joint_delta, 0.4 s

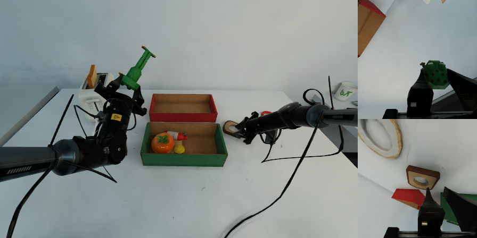R joints -4 111 -67 52 32 67, 447 -234 43, 45 39 -80, -85 45 -26, 34. L joints -29 90 -41 -32 -63 -115, 423 175 277, 98 -2 19, -12 72 69, 52. Camera 15 32 512, 73 -2 -68, -1 -100 2

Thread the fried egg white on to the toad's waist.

R465485488537498157515 L420490512493496508460
